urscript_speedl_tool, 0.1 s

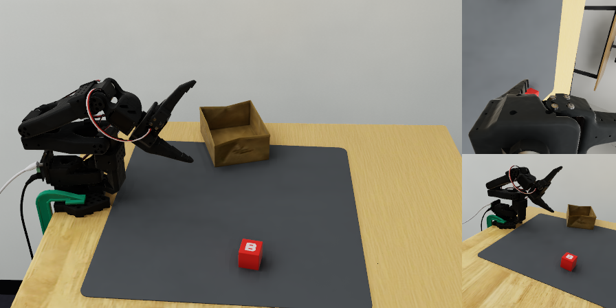R -59 492 745, 80 58 -14, 59 -81 -2, 115. Camera 602, 0 56 83, 100 0 0

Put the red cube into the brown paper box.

speedl(in_tool([-0.025, 0.007, 0.045, 0.25, 0.02, 0.00]), a=5)
rq_move(10)
